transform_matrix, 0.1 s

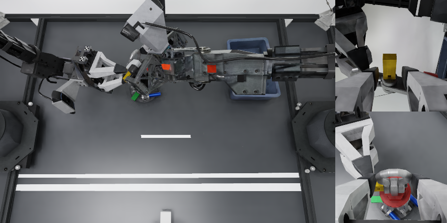R 148 64 215, 44 62 -65, 82 -57 0, 39. L 127 98 173, -21 -95 24, -14 -21 -97, 26. Camera -130 -14 704, 29 1 -96, 0 -100 -1
right matrix: 0.371 0.819 0.437 0.148 0.531 -0.574 0.623 0.064 0.761 0.001 -0.648 0.215; gripper: 0.039
left matrix: -0.968 -0.142 -0.208 0.127 0.235 -0.209 -0.949 0.098 0.091 -0.968 0.236 0.173; gripper: 0.026

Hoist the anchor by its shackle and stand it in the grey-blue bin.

right matrix: 0.373 0.816 0.442 0.151 0.528 -0.578 0.622 0.063 0.763 0.002 -0.647 0.216; gripper: 0.000
left matrix: -0.967 -0.143 -0.211 0.125 0.238 -0.209 -0.948 0.100 0.092 -0.967 0.236 0.175; gripper: 0.025
